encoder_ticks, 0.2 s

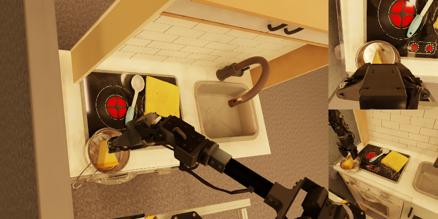R joints 34 9 30 0 50 28, 233 157 75, -1 -1 -100, 8 -100 0, 46. Camera 137 504 700, 22 -58 -78, -13 -81 57
2436,2150,2387,2053,2620,2369,46

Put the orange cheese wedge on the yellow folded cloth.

2458,2158,2393,2053,2602,2381,45
